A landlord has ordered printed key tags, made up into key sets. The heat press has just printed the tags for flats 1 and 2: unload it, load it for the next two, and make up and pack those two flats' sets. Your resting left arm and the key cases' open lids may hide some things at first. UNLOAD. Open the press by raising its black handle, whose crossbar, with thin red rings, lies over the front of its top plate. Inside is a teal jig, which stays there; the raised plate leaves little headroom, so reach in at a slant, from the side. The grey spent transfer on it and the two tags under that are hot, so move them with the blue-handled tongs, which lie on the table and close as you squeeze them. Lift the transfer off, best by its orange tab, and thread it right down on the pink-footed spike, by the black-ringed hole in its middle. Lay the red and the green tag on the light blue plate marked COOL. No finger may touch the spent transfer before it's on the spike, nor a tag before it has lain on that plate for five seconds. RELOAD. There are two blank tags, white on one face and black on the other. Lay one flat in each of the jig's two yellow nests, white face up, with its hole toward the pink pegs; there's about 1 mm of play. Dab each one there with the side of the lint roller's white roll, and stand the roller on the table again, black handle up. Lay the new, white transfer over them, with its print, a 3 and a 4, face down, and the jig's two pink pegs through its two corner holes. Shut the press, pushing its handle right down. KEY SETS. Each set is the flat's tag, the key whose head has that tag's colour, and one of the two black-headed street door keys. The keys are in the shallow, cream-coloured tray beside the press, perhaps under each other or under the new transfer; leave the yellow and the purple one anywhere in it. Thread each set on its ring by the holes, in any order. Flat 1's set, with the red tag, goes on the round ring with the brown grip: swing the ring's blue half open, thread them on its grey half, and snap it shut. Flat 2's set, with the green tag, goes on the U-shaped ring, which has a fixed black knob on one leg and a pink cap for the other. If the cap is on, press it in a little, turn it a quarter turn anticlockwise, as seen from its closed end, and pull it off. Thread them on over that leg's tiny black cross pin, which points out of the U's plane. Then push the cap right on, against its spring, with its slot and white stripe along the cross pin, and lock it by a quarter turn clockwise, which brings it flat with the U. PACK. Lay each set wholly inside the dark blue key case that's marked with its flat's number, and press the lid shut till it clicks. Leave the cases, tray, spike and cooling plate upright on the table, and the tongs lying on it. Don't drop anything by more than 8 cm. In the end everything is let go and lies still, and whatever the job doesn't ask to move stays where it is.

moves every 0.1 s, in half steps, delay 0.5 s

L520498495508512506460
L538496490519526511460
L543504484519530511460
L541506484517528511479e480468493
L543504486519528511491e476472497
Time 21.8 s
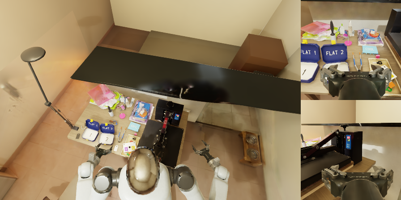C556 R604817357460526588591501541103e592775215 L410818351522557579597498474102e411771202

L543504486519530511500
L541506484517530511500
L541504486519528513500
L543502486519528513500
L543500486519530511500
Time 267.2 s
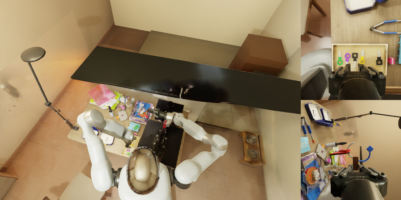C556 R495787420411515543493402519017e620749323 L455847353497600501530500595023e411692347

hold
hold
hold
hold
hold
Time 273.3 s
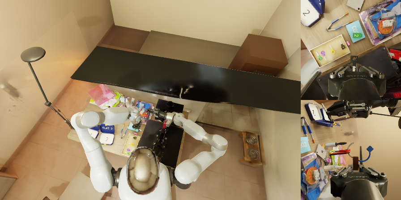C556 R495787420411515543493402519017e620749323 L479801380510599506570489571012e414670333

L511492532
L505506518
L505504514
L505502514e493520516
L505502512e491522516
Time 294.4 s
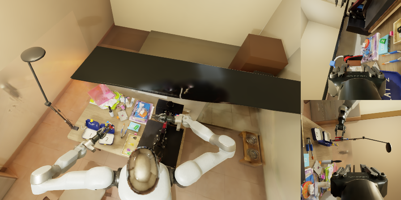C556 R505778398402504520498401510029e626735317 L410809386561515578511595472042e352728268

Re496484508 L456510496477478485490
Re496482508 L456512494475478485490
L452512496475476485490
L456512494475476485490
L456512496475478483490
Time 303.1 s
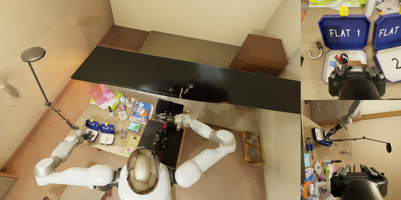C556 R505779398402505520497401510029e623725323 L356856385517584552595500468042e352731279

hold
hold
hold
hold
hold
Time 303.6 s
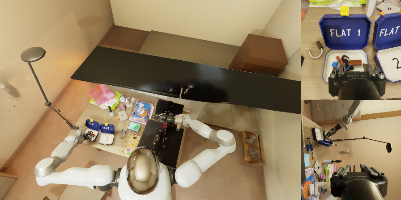C556 R505779398402505520497401510029e623725323 L356856384517584552595500469055e352731279

hold
L500470500
L500442500
L502424510502508504490
L511426512500518508490
L515440517498526510492
L513456519499532512500
L511464520497534512500
L509462522497532514500
L507462524499532514500
L511464522497534512500
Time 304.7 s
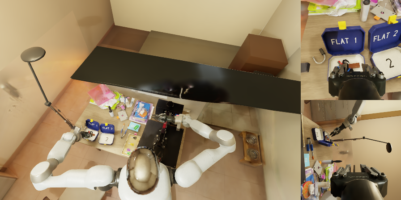C556 R505779398402505520497401510029e623725323 L357843384518586548591503460046e352728273

L509464522497534512500
L509462524499534514500
L507464522499532514500
L509464524499532512500
L507466524497534514500
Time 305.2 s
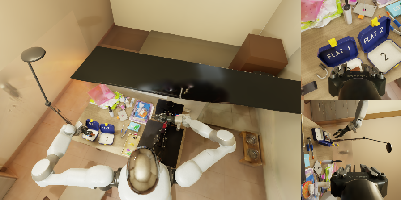C556 R505779398402505520497401510029e623725323 L360834388521590538573511432045e352730277

L507468524497534514500
L507470526497534512500
L501472526497532514500e508516538
L497478530497532514500e510518542
L499486530497534512500
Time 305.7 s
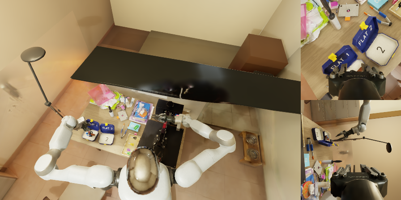C556 R505779398402505520497401510029e623725323 L362826392520594527546516413045e353731285

L489496531497532514500
L483498533497532514500
L481506529495530512500
L481508527494524510500
L483508521496518510500
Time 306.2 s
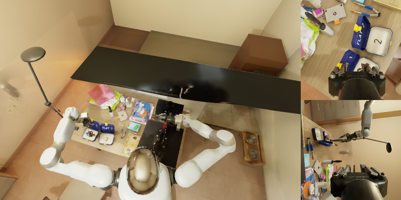C556 R505779398402505520497401510029e623725323 L363821398514597517513515402045e355734296

L485504517498514508500
L489504513498512504500
L491504512498510504500e509486522
L491504512498510506500e509482522
L491502512498510504500
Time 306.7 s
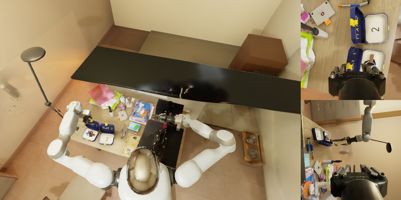C556 R505779398402505520497401510029e623725323 L361822405508599510486511402045e359735308

L490502510498510504500
L490500506498506504500
L498498504
hold
hold
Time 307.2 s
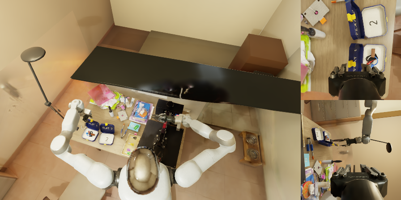C556 R505779398402505520497401510029e623725323 L358823408503600507474508404045e362733314

hold
hold
hold
hold
hold
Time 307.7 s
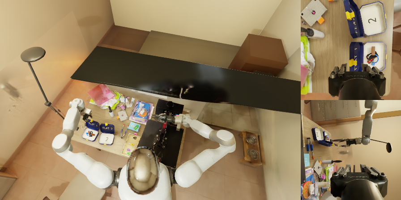C556 R505779398402505520497401510029e623725323 L357824409502600506469506405045e364733317

L500518500
L502536500
L502546498
L502544500
L500544500
L500546500
L495520488502500498500
L493494474
L484480457508498496500
L488476448514500495500
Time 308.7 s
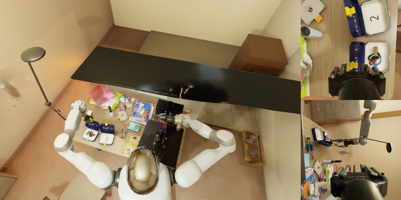C556 R505779398402505520497401510029e623725323 L358832410501600506469506405045e364735317

L483484437516500495500
L491492438516502495500
L493504436514502495500
L491510436514502493500
L489522436514502493500
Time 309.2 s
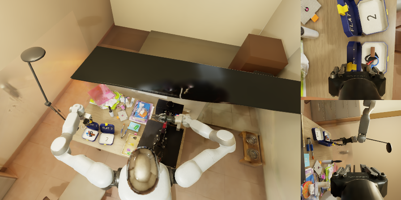C556 R505779398402505520497401510029e623725323 L355834404503599510470511405045e361735309

L487530437514500495500
L491540440514500495500
L492544446514502493500
L492548452512502495500
L492544464512500495500
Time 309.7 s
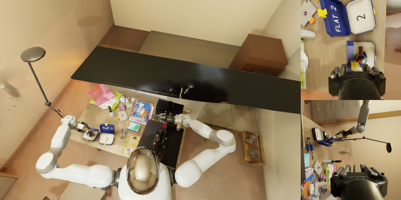C556 R505779398402505520497401510029e623725323 L350833389508597525471526408045e353731285

L499536472508500496500
L495530478506498498500
L495526486506498498500
L495524488504500498500
L494518490504500500500
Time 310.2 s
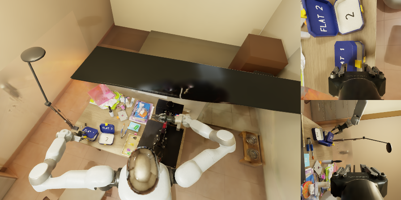C556 R505779398402505520497401510029e623725323 L346843376512592538471540413045e352728271

L496512494
L500512496
L498512498502500500500
L500514496
L498514494502498500500
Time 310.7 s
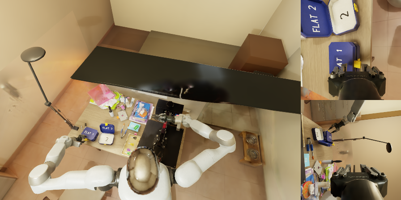C556 R505779398402505520497401510029e623725323 L346850372514589543473545415045e352727269

L498514496
L500508496
L500504498
L500504498
L500504498
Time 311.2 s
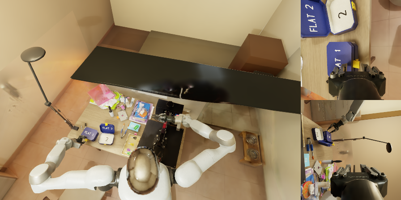C556 R505779398402505520497401510029e623725323 L346853372514588545473547416045e352727270

L500504498
L500504498
L500504498
L500504498
L500504498
L500504498
L500504498
L500504498
L500504498
L495478488
L493452478
L486446503500512508485
L489460531501524516485
L490474554501528520489
L484488555499528522500
L485494559501528520500
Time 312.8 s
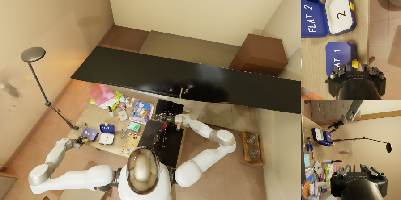C556 R505779398402505520497401510029e623725323 L345851370514588545473547416045e352727269

L483496557501526520500
L481498557501526522500
L485498559501528522500
L485502557499528520500
L483502557499528520500
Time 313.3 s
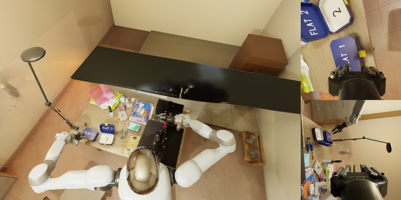C556 R505779398402505520497401510029e623725323 L341844378509591541447539425030e352728271

L483504557501528520500
L483506557501528520500
L489504533499514512500
L489502527498512510500e505516522
L485504531499518512500e507518526
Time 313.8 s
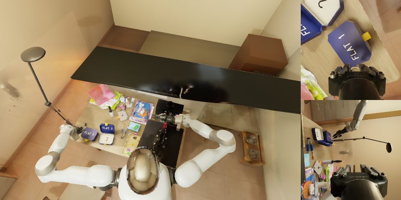C556 R505779398402505520497401510029e623725323 L338845391502592539424527440030e353732282

L494506534500516510500
L495504518500508506500
L493502514500506506500
L493502516498508508500
L499502518498510506500
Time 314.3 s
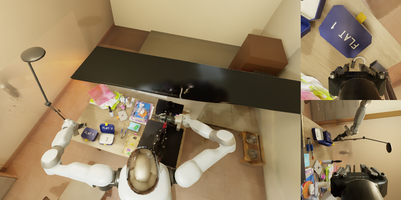C556 R505779398402505520497401510029e623725323 L334846402495592538410513458030e354735292

L499502516500508504500
L495502512500506504500
L497502512500506504500
L497502514500506504500e507490522
L497502512500506504500e505488520
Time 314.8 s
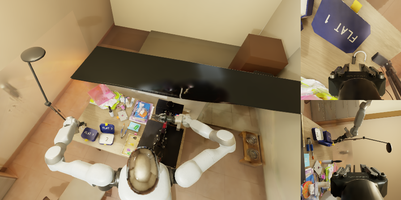C556 R505779398402505520497401510029e623725323 L332847408492592538405505469030e356737298

L498500506
hold
hold
hold
L498518508
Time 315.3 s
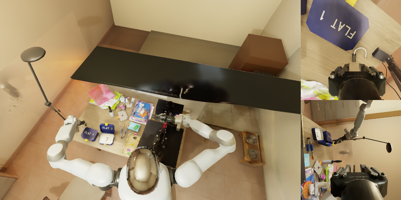C556 R505779398402505520497401510029e623725323 L331848411491592539403501474030e357737302

L497538514
L495548512498500498500
L490540508
L486530507
L492526504498500502500
L496522504
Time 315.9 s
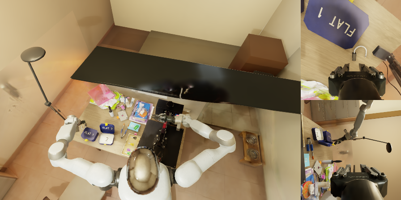C556 R505779398402505520497401510029e623725323 L331850414491591539403500476030e358738305

L498516504
L494514502e509498518
L496510502e509496516
L498510502
L498510504
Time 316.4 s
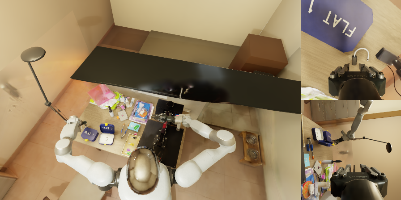C556 R505779398402505520497401510029e623725323 L330858416491592538403500476030e362742312

L500514502
L500508500
L500504500
L500502500500500498476
L502502500500500498476
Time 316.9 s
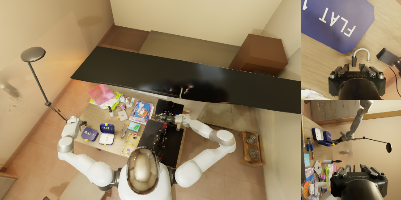C556 R505779398402505520497401510029e623725323 L330861417491592538403500476030e364743315

L500504498500500500485
L502504498500500500492
L502502498500500500492
L502502498500500500492
L504502498
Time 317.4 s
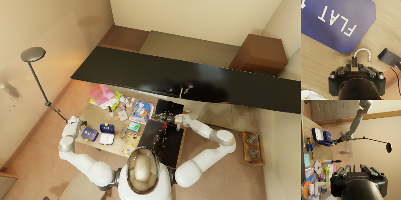C556 R505779398402505520497401510029e623725323 L330862418491592538403501476021e365744316

L502502498
hold
hold
hold
R487500487484504499500 L502472498
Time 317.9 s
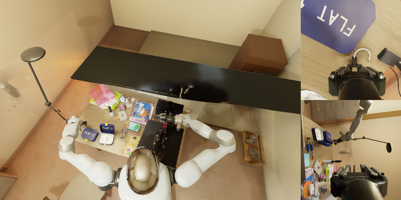C556 R505779398402505520497401510029e623724323 L329862418491592539403500476014e365743316

R477502475468508499500 L504442498500502498490
R481498473480504501500 L498448508
R485498477484502499500 L510450510508508496490
R485500481476504499500 L526440507512514493490
R481498475476502501500 L520432507514514493490
R483500475474502499500 L538440502514516491490
R483500475470502499500 L550444502516518489490
